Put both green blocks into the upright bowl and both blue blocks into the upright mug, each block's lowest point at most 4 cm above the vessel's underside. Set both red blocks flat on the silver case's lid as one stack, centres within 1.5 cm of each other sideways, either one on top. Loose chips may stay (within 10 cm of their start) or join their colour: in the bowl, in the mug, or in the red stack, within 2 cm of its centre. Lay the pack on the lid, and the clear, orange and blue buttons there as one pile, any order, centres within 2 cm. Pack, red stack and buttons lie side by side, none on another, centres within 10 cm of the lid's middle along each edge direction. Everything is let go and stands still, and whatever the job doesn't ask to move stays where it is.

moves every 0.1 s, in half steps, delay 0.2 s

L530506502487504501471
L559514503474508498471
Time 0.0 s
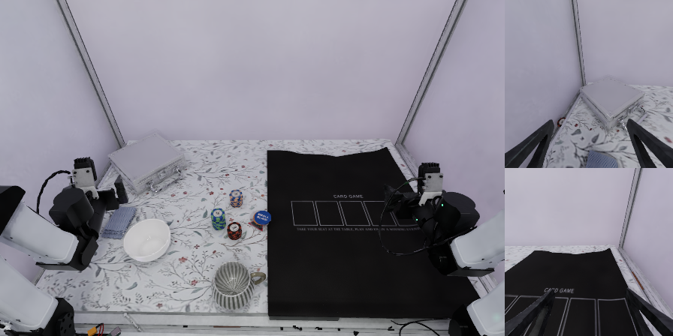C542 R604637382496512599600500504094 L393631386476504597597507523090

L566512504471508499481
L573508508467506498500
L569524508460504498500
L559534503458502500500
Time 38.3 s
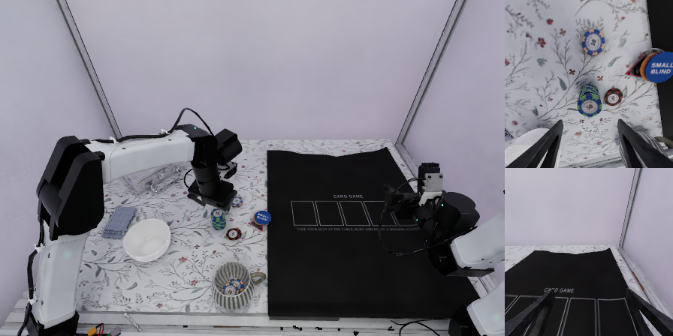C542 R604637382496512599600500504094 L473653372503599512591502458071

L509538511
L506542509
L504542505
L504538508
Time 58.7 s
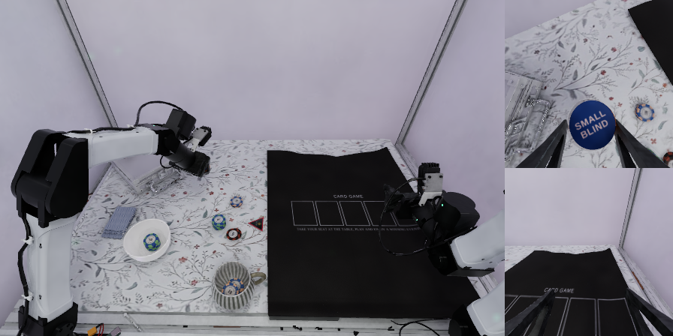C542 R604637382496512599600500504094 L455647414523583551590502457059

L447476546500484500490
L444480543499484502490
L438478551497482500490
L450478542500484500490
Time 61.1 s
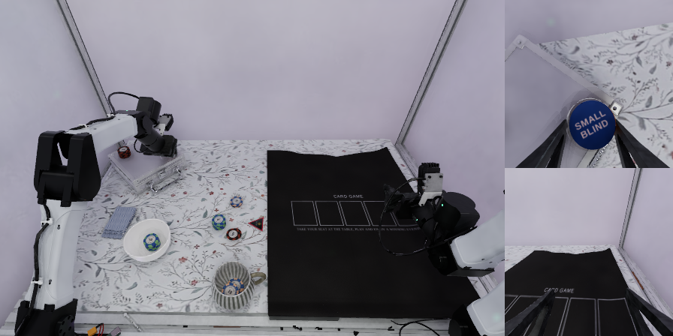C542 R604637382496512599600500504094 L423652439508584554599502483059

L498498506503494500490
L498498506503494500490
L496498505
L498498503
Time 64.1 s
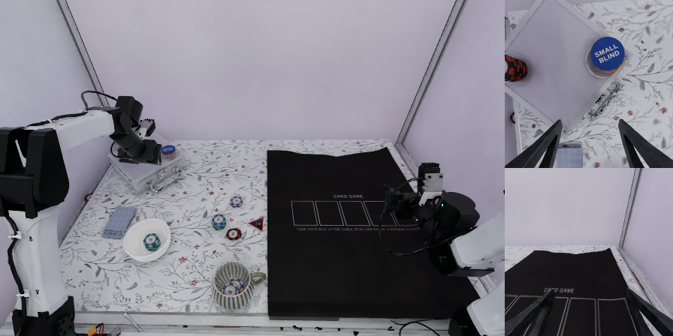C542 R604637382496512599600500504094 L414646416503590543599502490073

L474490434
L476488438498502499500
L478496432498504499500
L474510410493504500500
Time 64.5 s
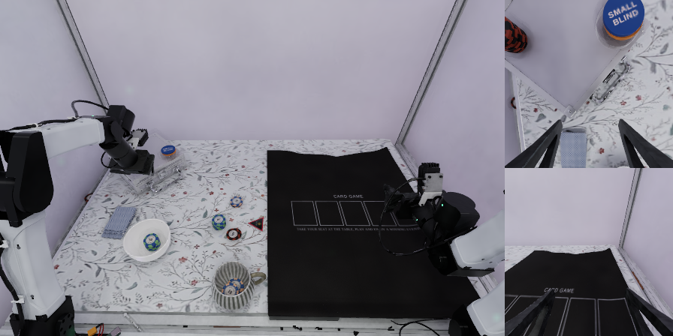C542 R604637382496512599600500504094 L409647408501592540600502491073

L480504429494504498500
L481500434496504499500
L480504432496504499500
L476514414491504499500
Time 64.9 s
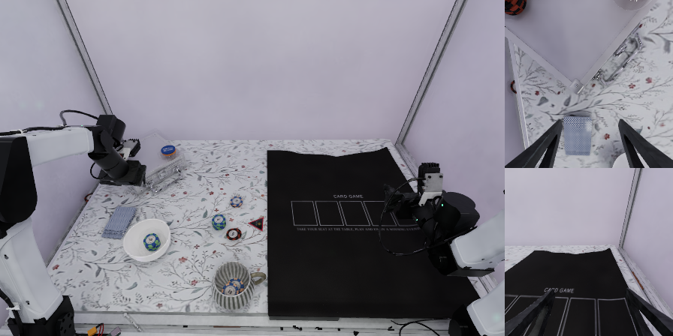C542 R604637382496512599600500504094 L405650396500593536600502492073

L481508427494504498500
L483502441497504498500
L489502447497504498500
L491506447497504498500
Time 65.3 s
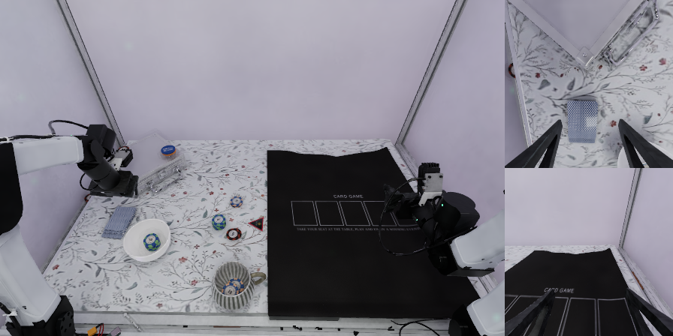C542 R604637382496512599600500504094 L401653387500595532600503493073

L492506450494504498500
L494502456497504498500
L497500463497506498500
L497502463497504498500
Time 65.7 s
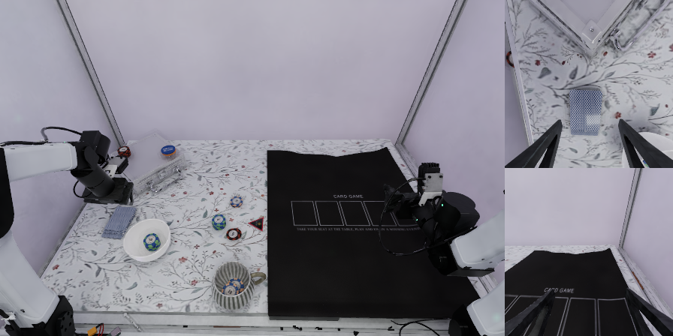C542 R604637382496512599600500504094 L399654382499595530600503493073

L497502466497504498500
L497502463497504498500
L497502463497504498500
L499500470497504498500
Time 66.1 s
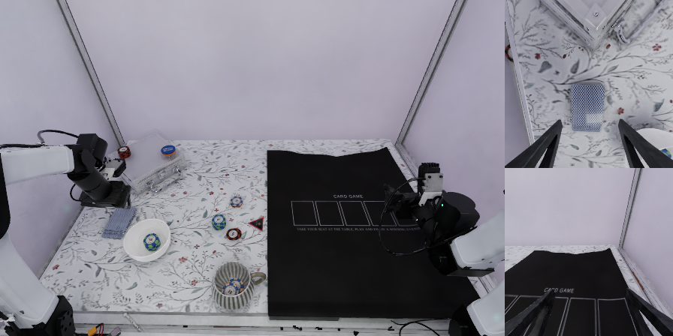C542 R604637382496512599600500504094 L398655379499596529600503493073

L502496477
L504496481500506497500
L504496481500506497500
L505498479
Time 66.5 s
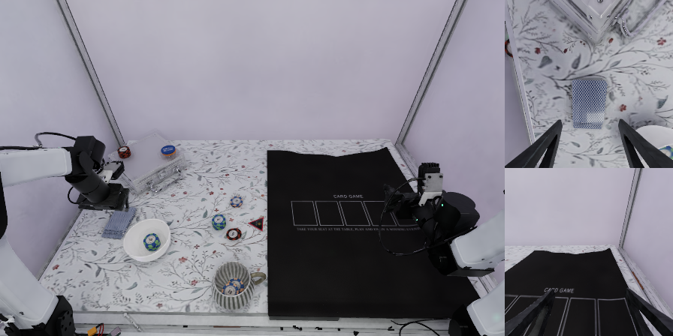C542 R604637382496512599600500504094 L398655378499596528600503493073

L505498479
L505496484
L503498490
L502502494
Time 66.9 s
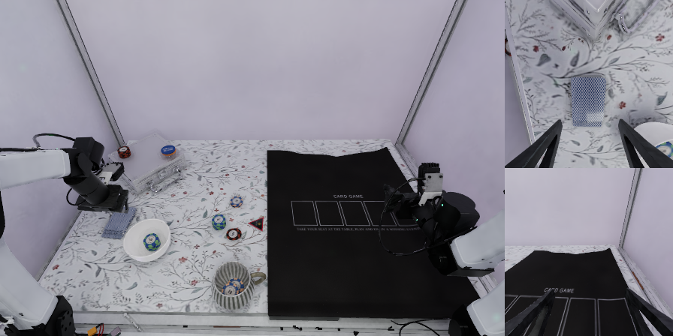C542 R604637382496512599600500504094 L398655376500596529600502492073

L500504493
L502504494
L501504496
L499502494
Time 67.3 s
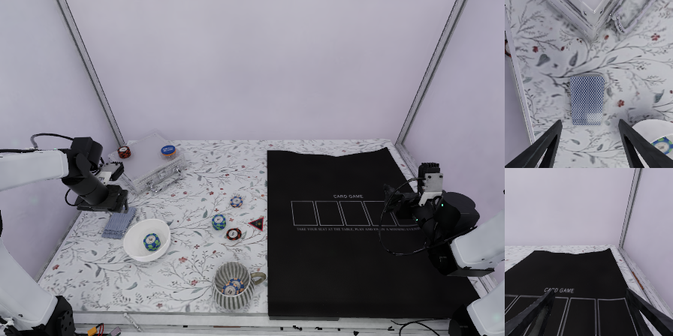C542 R604637382496512599600500504094 L398655376501596529600502491073

L501502496
L501502496
hold
hold
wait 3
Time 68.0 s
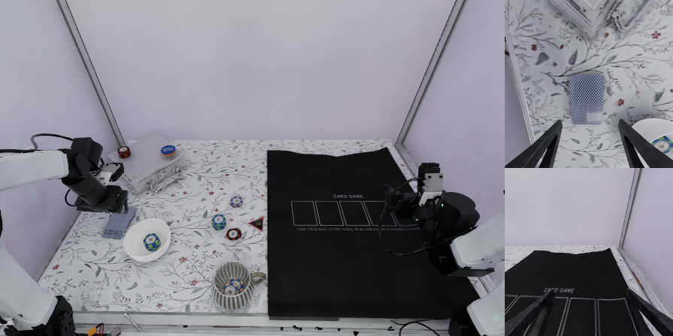C542 R604637382496512599600500504094 L398655376501596528600502491073

L496522505500500500517
L496540509500500500517
L493552513500502500512
L492554521
L491546526
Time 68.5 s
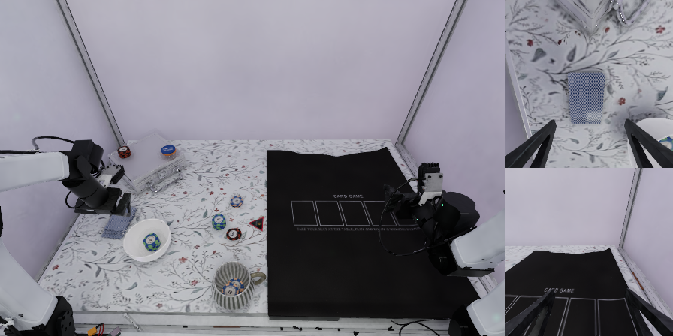C542 R604637382496512599600500504094 L398658374501597526600501491090

L494536528507504500500
L496528526507504500500
L497526525507504500500
L496526522506502499500
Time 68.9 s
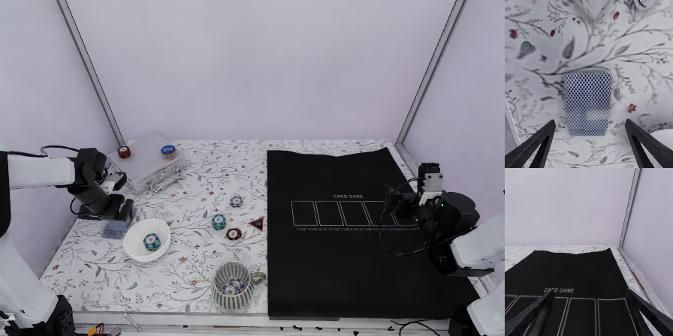C542 R604637382496512599600500504094 L397664375501597526600501490091

L496526519
L496526519
L497520518
L498516516
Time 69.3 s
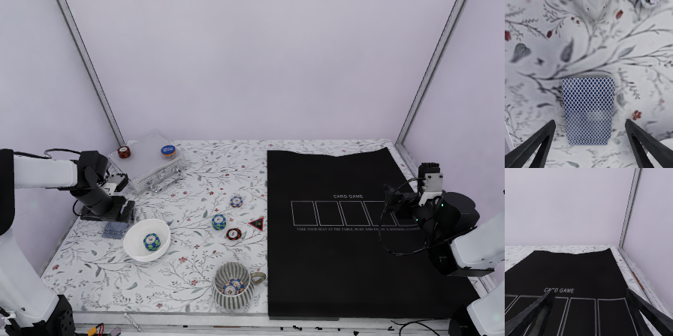C542 R604637382496512599600500504094 L397667376501597526600501490091

L497510515
L498510513
L498510513
L499510512
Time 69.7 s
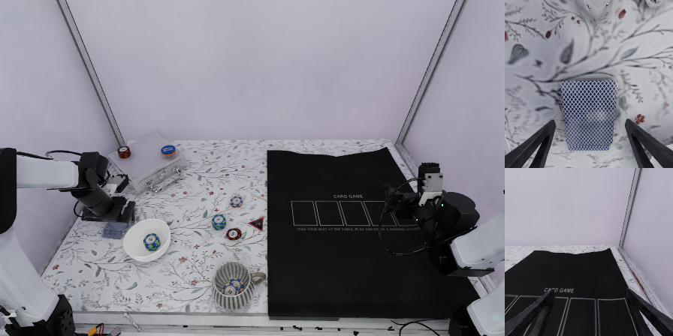C542 R604637382496512599600500504094 L397668377501596527600501490091

L499508509
L500504507
L498500506
hold
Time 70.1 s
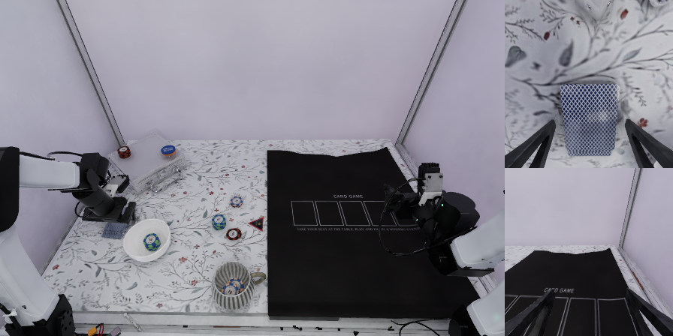C542 R604637382496512599600500504094 L397669378502596527599501490091

hold
hold
hold
L501500498500502500462
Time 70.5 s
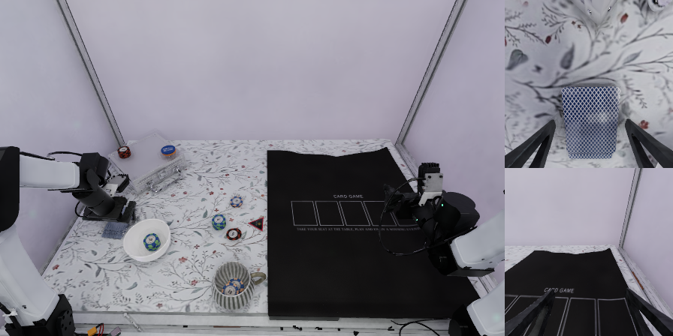C542 R604637382496512599600500504094 L397669378502596528599501489091

L501500498500502500462
L501500498500502500475
L500500500500500500488
L500500500500500500488
